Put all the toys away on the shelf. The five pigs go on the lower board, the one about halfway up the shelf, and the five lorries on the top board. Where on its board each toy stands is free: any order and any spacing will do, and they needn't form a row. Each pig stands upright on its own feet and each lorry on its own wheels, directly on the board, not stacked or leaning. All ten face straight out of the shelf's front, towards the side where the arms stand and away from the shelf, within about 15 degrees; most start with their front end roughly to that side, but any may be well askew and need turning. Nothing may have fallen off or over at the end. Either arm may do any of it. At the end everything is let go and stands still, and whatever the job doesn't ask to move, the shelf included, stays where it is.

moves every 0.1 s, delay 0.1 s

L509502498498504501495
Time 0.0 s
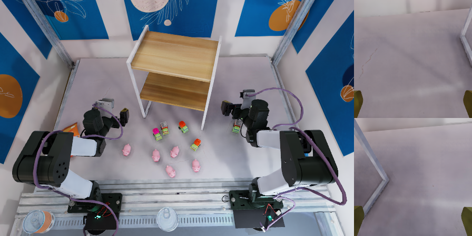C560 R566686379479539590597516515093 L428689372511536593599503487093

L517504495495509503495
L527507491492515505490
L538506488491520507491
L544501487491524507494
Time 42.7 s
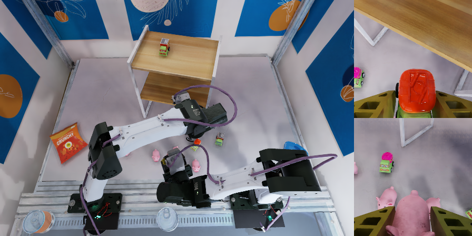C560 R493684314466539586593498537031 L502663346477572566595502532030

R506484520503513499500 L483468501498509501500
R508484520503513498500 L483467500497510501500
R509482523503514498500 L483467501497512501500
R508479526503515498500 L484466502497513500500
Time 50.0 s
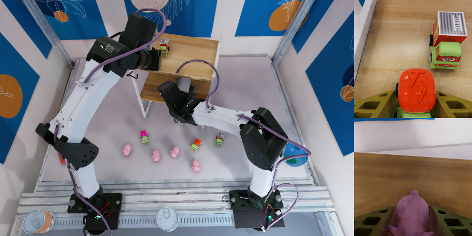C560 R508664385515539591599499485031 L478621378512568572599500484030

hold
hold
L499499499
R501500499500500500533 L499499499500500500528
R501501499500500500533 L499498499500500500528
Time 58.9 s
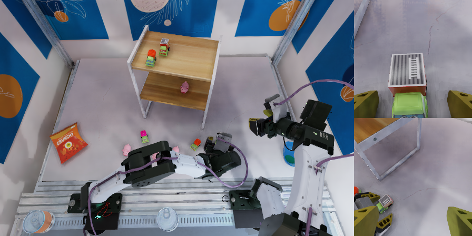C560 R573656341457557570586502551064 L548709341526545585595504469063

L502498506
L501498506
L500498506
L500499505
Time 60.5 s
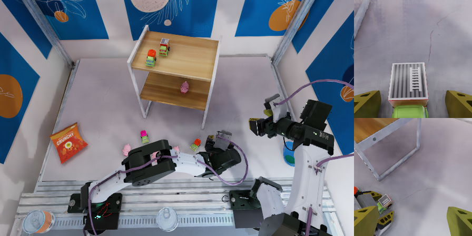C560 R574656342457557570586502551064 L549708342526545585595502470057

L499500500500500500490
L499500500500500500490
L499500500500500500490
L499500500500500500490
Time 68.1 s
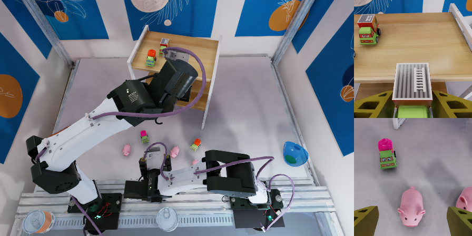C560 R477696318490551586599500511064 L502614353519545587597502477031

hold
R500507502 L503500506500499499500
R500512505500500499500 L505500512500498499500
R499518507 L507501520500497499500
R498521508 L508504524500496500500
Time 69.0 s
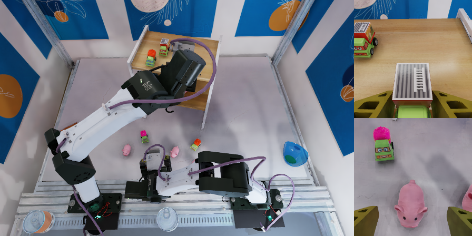C560 R477702318492551586599497512064 L505616364513545588598504483031

R497509507 L513502530500503497500
R497508507 L514501526500504496500
R498508507 L514499523500505495500
R498508507 L513498524500504495500
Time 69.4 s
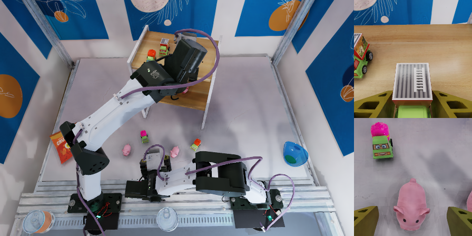C560 R477704319492551586599497511064 L507618374512546588599505484031

R499508507 L511501521500504496500
R499508507 L510505517500504497500
R500508506 L509507513499504498500
R500508506 L509505513500503497500
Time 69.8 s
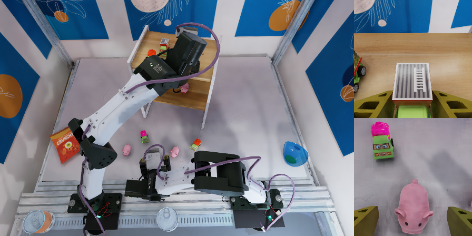C560 R477705320492550586599497511064 L508618379513546588598504483031

R500508506 L510504514500503496500
R501508506 L509504513500503496500
R501508506 L509502513500503495500
R501508506 L508501513501503495500
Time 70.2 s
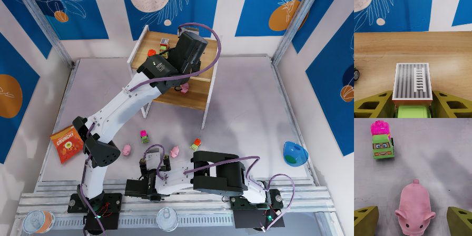C560 R476706320492550586599497511064 L509620382513547588598505483031

R501508505 L508499511501503495500
R501507505 L508499508501503496500
R501507505 L508498507501503496500
R501506505 L508498506501503495500
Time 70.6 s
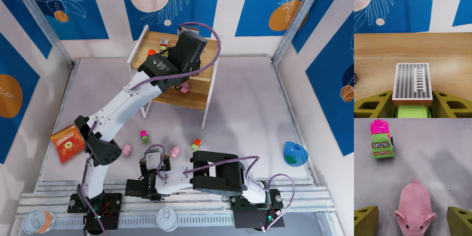C560 R476706320492550586599498511064 L509621383513547588598505483031

R501506505 L507498506501503495500
R501505504 L507498505501503495500
R499503502 L506499505501502496500
R498502500 L504501503
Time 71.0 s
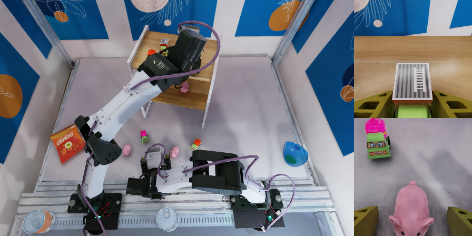C560 R477707322492550586599498511064 L510620384515545588598503482031

L503503502
L502505501
L500505500
L499505500
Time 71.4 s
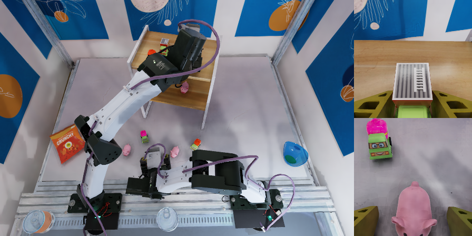C560 R476707322491550586599498511064 L511619385517544588598500480031

L499503500
L499502500
hold
hold
R500501499499500500495 L499501500499500501533
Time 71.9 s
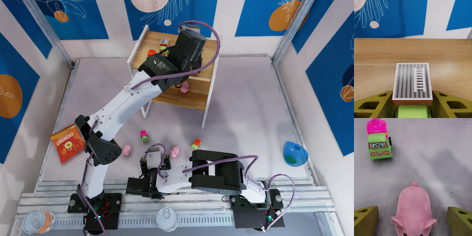C560 R476708322491550586599498511064 L511620385517545588598501480031

R501501499499500500495 L499501500499500501533
R501500499499501500490 L499501500499500501519
R501500499499501500490
R500500500500501500490 L499498498
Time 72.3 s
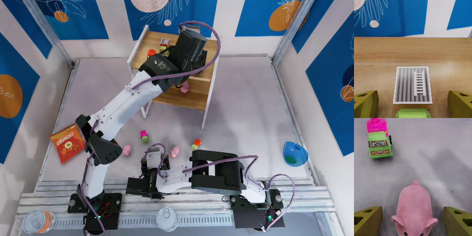C560 R476708322491551586599498511054 L511621385517545588598501481063

R500499500500501501490 L498496498
R500499500500501501490 L498497498
R500498500500500501490 L499499499
R500498500500500500490
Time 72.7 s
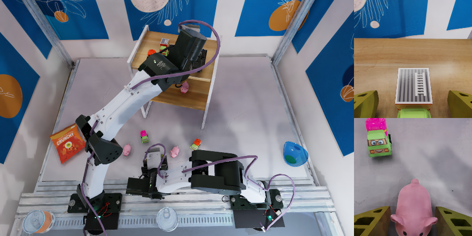C560 R476708322491551586599499511039 L511620385517545588598501481063

R500498500500500500490
R499498500500500500490
R500498500500500500490
R500498500500500500495
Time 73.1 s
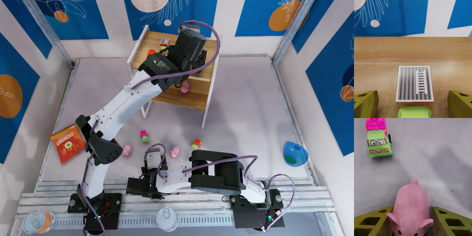C560 R476708322491551586599499511032 L511621385517546587598502481063

R500498500500500500495
R500493499500500500495 L498494493
R500488498500500500505 L495489486
R499478495 L492485476
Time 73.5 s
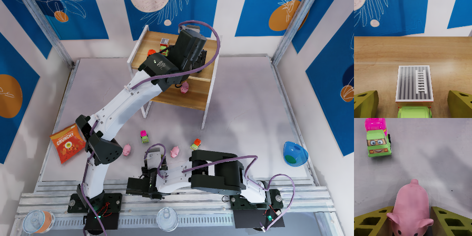C560 R477708322492551586599498511032 L511621385516546587598502480063

R498468491 L489480467
R498459489500500503500 L484476457
R498452488500500505500 L483473449503498497500
R500456489500500505500 L481475447503497496500
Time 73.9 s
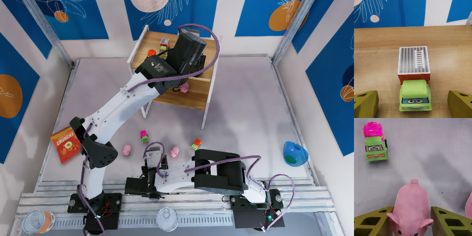C560 R478703321494552585599495509032 L509620378517549586598504478063

R502463492500500504500 L479480449503496497500
R506468496500501502500 L475488455502496497500
R507469498 L471495458501495498500
R508466500499502503500 L465501463500495498500
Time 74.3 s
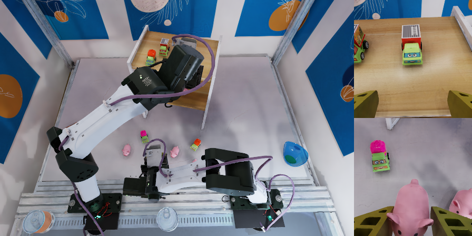C560 R479695319495552585600496508032 L506617363519548586597503477063

R509464502499502505500 L462503467500496497500
R510464505498503505500 L458507473500496497500
R511465506498503505500 L458509478500497496500
R513468509498503504500 L460510484499497494500
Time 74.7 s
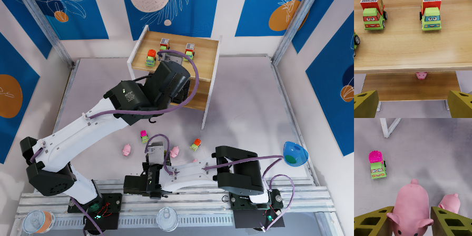C560 R482688319496553585600497507032 L495622353517552584597505477063

R514469511498503504500 L463512488499498493500
R514470511498503504500 L464514492499498492500
R515471510498503503500 L466516492498499492500
R515473510498503502500 L468517491499500492500
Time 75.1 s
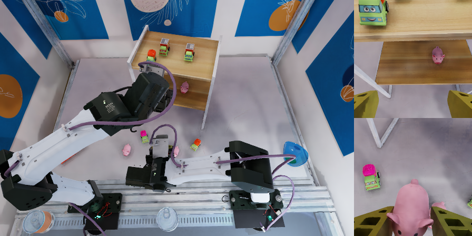C560 R486681323498555584600499503032 L482629350515556582598504480063

R514473510498502502500 L470517491499501492500
R513472511499502503500 L471519490499502493500
R512471511499502504500 L472519491500502494500
R512471511499502503500 L474521490500502494500
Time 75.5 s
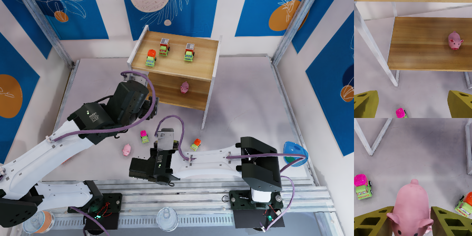C560 R491676326502556583600500498032 L471637347515559579598500481063

R511471511499501503500 L475522490500502495500
R510471512499501502500 L477523489500503495500
R510471513 L478524489501503495500
R509471513499500502500 L479526488501503496500
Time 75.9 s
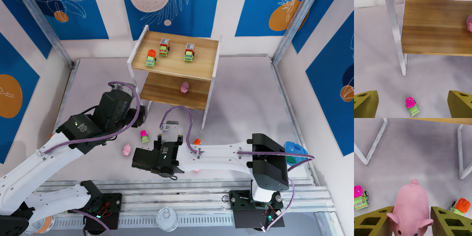C560 R495671330504558582600502494032 L461646344515563576598498482063

R509472513499500502500 L480527488501502496500
R507472514499500502500 L483527488501502496500
R506473515499501501500 L484528488502502496500
R504474516 L486530487502502497500
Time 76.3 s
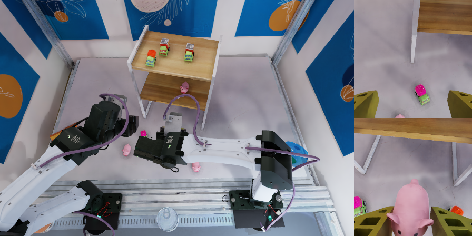C560 R497666335506559581600503491032 L452657340515565574598497483063

R502475517500501501500 L486530487502502497500
R499478518500501500500 L489532487502501498500
R495481519500501499500 L490533488502501498500
R490487521500501498500 L494535488501500499500
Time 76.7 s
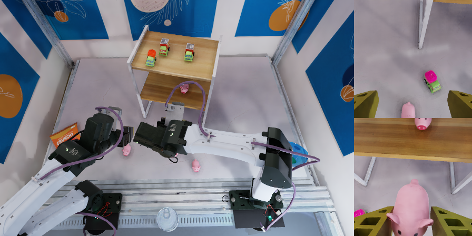C560 R498658340507559580599506487032 L446668335514568572599497484063

R487494521500501496500 L494535489501500499500
R484498521501502495500 L497536490501499499500
R482498520502502495500 L498535490501498499500
R487498515502501495500 L500523494503498498500
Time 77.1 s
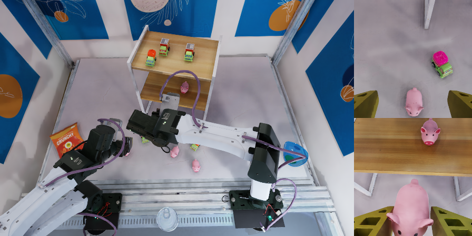C560 R493656347511559580598505483032 L443681330513572569599499483063

R488500513504502495500 L500518496503497499500
R488500512505502495500 L499515498504496499500
R486500514507503495500 L498518497504496499500
R488501513507503496500 L497518497503495500500
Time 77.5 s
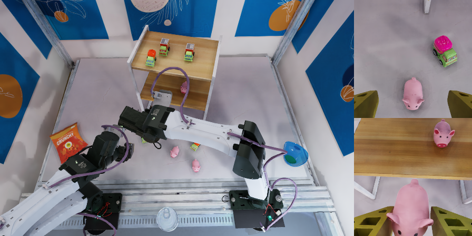C560 R488658350513559580598502482032 L444688327512573567598500483063

R492499511507503496500 L497515498503495499500
R494496509507503497500 L498510500504496499500
R494495509507503498500 L498509500505496499500
R494496508506502498500 L498509499504496499500
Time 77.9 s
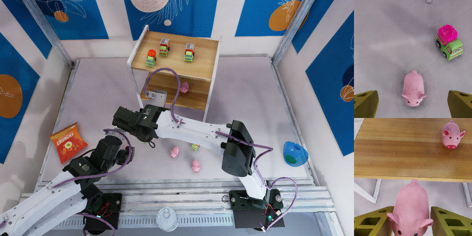C560 R485659352517556581598500480032 L443693326511574566599500484063

R494497508506502498500 L498509499504496499500
R495497508506502498500 L497509499503496499500
R496497507506502498500 L497509500503496499500
R498496506505502498500 L497507500503496499500
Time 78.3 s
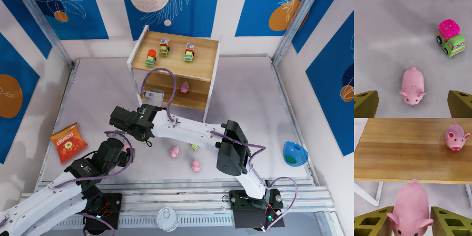C560 R483660354518555582598499479032 L443695325510574566599501484063

R499496505505502498500 L497505501504497499500
R500496504505501499500 L497504501504497499500
R500496504505501499500 L497504501504497500500
R500497504505501499500 L497503501504497499500
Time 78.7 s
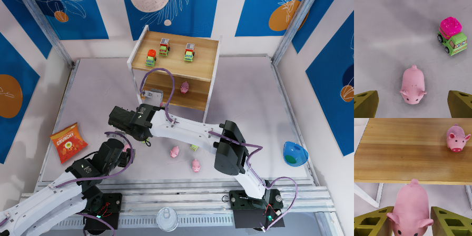C560 R482659354519554582598499479032 L443696325509574566599501485063

R500498503504501499500 L498501501503498499500
R499499502 L498499502502498499500
R498501501 L500498502
R498502501
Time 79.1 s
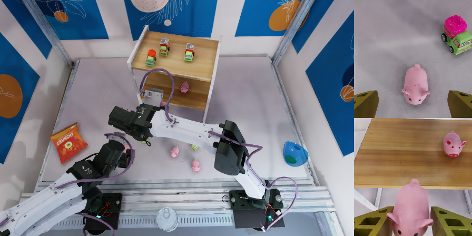C560 R483658355520551584597498478032 L443697325508573568599501487063

R498501500
R498500500
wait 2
R500500504500498501500 L500504500
R502500508500497501500 L501506501500501500500
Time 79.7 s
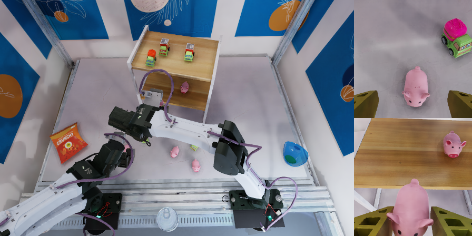C560 R483659355520551584597498477032 L442697325508573568599501488063

R504500512500496500500 L501508503
R507493515500495501500 L502508504500502500500
R507484517500494503500 L503508505
R507478516500493505500 L504508505500503500500
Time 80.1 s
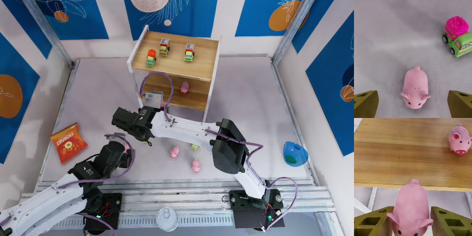C560 R484664358521550584598494479032 L443699326508572569599500488063

R505480519500493506500 L504508505500504500500
R504487522499494505500 L505508505500504499500
R503493525499494505500 L505508505500505499500
R502497527498495504500 L506509505499505499500
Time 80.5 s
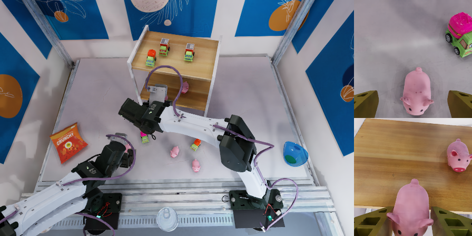C560 R487663365519549585598495481032 L443702327508572569599501488063

R502498527498495504500 L506508505499505499500
R500496528499495505500 L507508505500505499500
R499498527499494505500 L507507504500505499500
R499501524499494504500 L506506504500505499500
